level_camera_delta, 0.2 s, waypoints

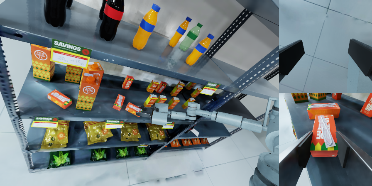R 279 586 522, -83 51 22, 26 0 97, 40. L -355 974 -266, -16 97 18, 82 3 57, 88. Base. Head -42 52. Camera 614, 30 62 72, 90 -43 0

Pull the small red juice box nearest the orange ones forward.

R502494500500502501495 L500500500500500500499 B500500501
